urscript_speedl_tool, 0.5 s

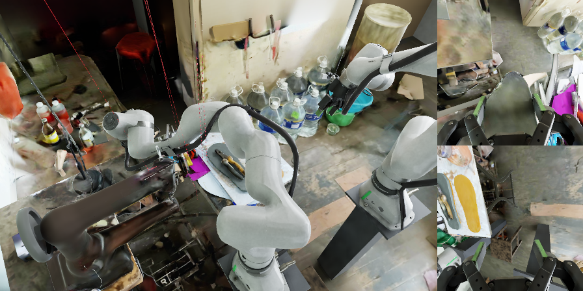R 462 993 962, -38 91 -14, 80 41 43, 90. L -347 1144 934, 11 89 45, 91 -27 31, 85. Camera 1173, 0 78 62, 100 -1 0

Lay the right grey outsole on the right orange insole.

speedl(in_tool([0.000, 0.000, 0.000, 0.00, 0.00, 0.00]), a=5) # right
rq_move(0) # right
speedl(in_tool([0.020, 0.024, -0.054, 0.01, 0.01, -0.01]), a=5) # left
rq_move(69) # left
